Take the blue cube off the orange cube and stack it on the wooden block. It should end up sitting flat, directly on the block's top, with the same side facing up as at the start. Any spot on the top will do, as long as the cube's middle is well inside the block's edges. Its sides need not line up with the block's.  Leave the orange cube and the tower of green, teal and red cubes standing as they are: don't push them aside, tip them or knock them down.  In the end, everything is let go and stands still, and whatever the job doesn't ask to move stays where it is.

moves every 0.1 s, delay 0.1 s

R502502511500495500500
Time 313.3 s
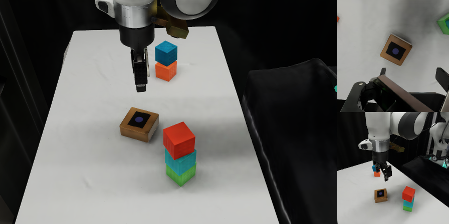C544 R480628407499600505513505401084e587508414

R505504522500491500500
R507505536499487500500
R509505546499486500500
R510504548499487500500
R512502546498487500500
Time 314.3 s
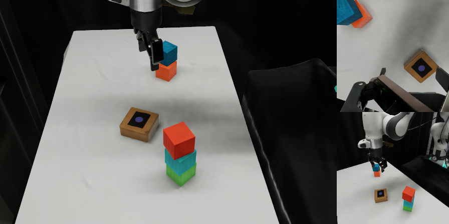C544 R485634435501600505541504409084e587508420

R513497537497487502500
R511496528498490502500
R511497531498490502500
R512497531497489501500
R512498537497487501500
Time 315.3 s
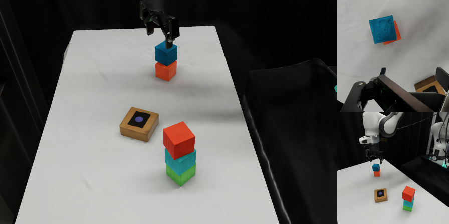C544 R492635463501600503565502424084e588509427

R505507528498492501500
R502508526498492501500
R500509525498492501500
R499508525498493502500
R497507522498494502500
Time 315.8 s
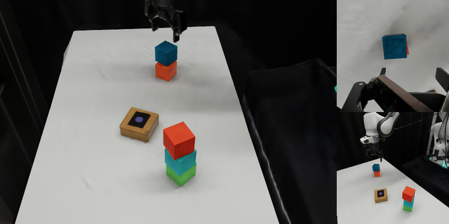C544 R496638473501600502573501431084e588509430

R495504516498496502500
R494504512498497501500
R493504510498497501500
R494504509498497501500
R495505510498497501500
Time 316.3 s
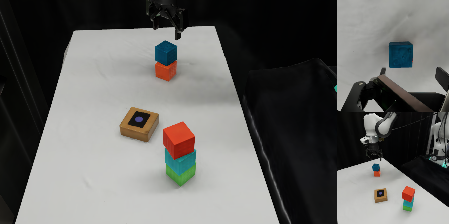C544 R497640478501600502576500435084e586511432

R495505510498497501500
R495505510498497502500
R494503508499498502500
R494502506
R493500504
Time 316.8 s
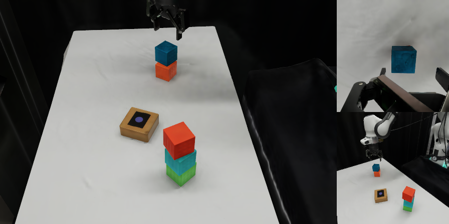C544 R497642480501600501578500437084e585511433

R493500503
R494499503
R494500502
R495500502
R496500502
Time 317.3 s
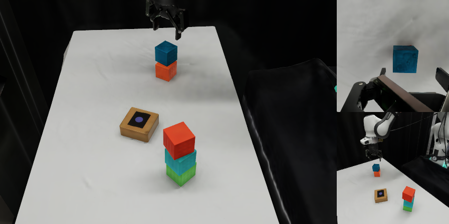C544 R496642480500600501578500438084e585512433

R498501501
R499500501
hold
hold
hold
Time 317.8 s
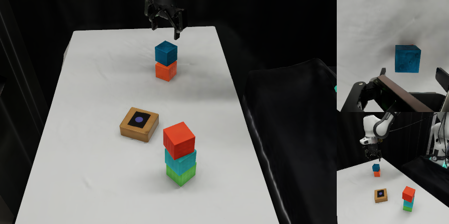C544 R495642481500600500578501437084e583513434

R501514500500502500500
R501525501
R502533501500504500500
R503535501500503499500
R503530500
R502523499
R500516499
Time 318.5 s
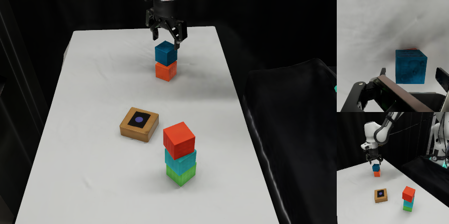C544 R496654482500600500577500436084e579516436

R499511498
R499509498
R499508498
R499508498
R499507498
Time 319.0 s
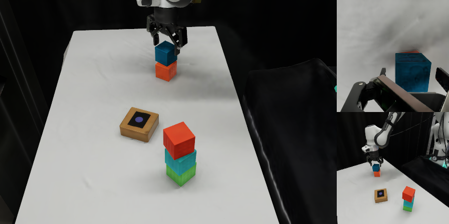C544 R496658482500600500577500436084e577518436

R499506498
R498504498500501500494
R498503498500501501494
R498502498500501501486
R499501498499501500491
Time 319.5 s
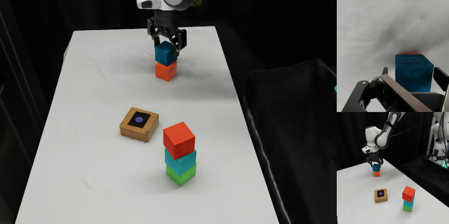C544 R496659482500600501576500435078e576519437

R500501497499501500460
R499500497499501500460
R499500497499500500460
R499500497500500500460
R501501497500500500460
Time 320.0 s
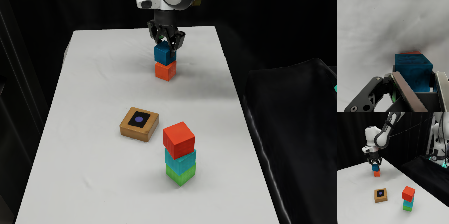C544 R496659482500600500576501435047e576519437

R502501497500500499460
R502501498500500499460
R502501498
R502501499
R502501499
R502501499
R502501499
R502501500
R502501500
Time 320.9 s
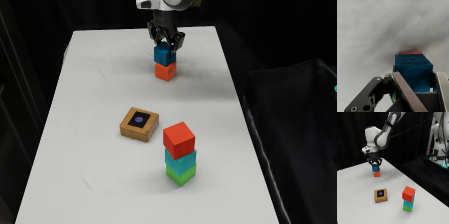C544 R495659481500600500576500435047e576519437

R502501500
R502501501
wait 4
R501492501
R501483501
R499471495
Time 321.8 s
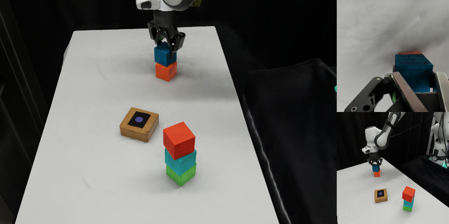C544 R496659481501600500576500435047e576519437

R497459490
R492458477
R487460464
R487468459
R488477454
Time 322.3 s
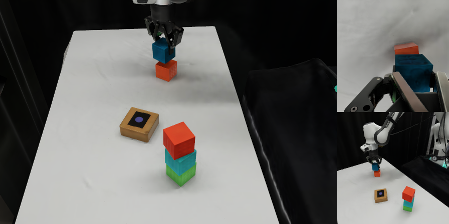C544 R493651474502600500576498435047e578516433

R490483453
R490486453
R493486466
R493485466
R492485465500500503490
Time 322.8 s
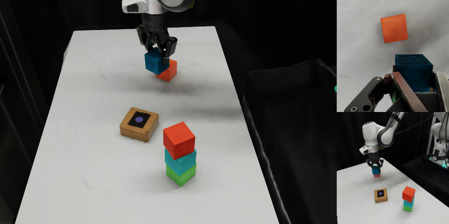C544 R489651457503600500576498435047e578515428

R490485459500500503490
R492485467500500503490
R492485464501500503490
R491485463501500503490
R489486458501500503490
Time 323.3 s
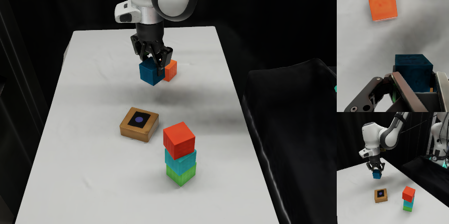C544 R486650444503600500576498435047e578515425

R491486467500500503490
R490488466500500503490
R489490465500500503490
R486492460500500503490
R487492468500500503490
